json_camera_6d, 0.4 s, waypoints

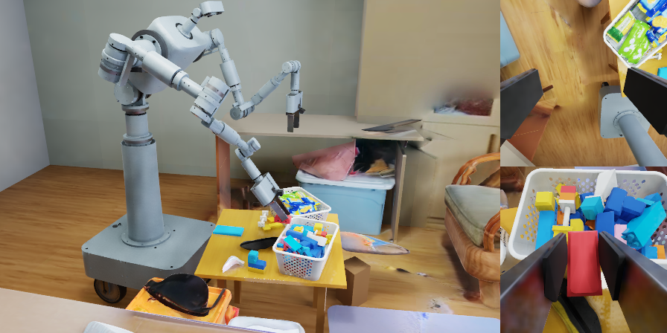R 140 196 1812, 59 80 10, -30 32 -90, 31. L 219 -199 2266, 0 94 33, -38 31 -87, 88. Camera 983, 0 -94 -34
{"right": {"position": [0.140, 0.196, 1.812], "rotation": [0.753, -0.499, -0.429, -0.297, 0.324, -0.898], "gripper": 0.031}, "left": {"position": [0.219, -0.199, 2.266], "rotation": [0.926, 0.129, -0.354, -0.377, 0.309, -0.873], "gripper": 0.088}}

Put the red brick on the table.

{"right": {"position": [0.066, 0.259, 1.775], "rotation": [0.757, -0.492, -0.429, -0.301, 0.320, -0.898], "gripper": 0.024}, "left": {"position": [0.219, -0.199, 2.265], "rotation": [0.927, 0.126, -0.354, -0.376, 0.308, -0.874], "gripper": 0.088}}
